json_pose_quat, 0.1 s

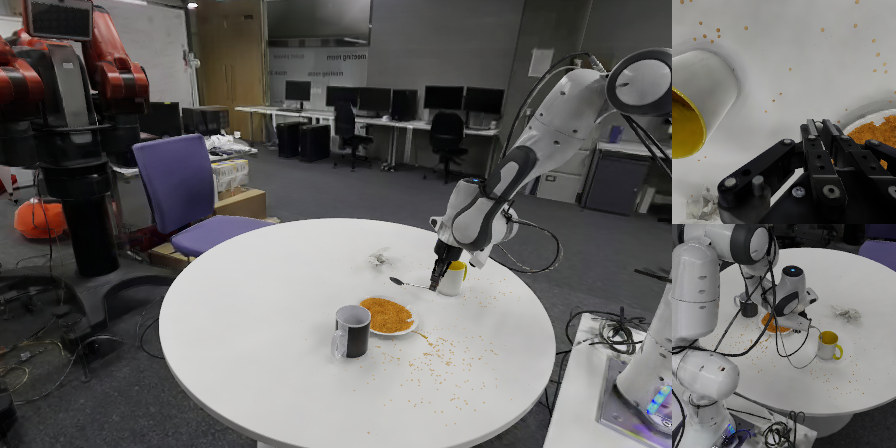R 525 -49 81, 18 0 -98, -17 99 -3, 12. Camera 176 876 659, 57 -73 -38, -78 -63 3
{"arm": {"position": [0.525, -0.049, 0.081], "rotation": [0.090, -0.084, 0.992, -0.006], "gripper": 0.012}}

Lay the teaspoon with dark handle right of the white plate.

{"arm": {"position": [0.536, -0.053, 0.054], "rotation": [0.086, -0.020, 0.996, -0.013], "gripper": 0.000}}
